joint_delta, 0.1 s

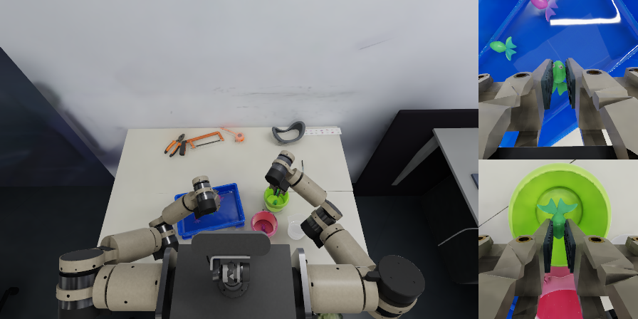R joints 162 -112 44 57 42 -117 -91, 423 -174 116, 1 0 -100, -50 -87 -1, 10. L joints -120 -120 151 -92 -11 128 -44, 353 113 111, 9 -3 -100, -47 -88 -2, 12. Camera -91 -26 1241, 52 2 -85, 1 -100 -2

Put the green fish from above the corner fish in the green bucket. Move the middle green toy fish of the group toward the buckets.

R492502496499497507497494 L492501510527485484446488
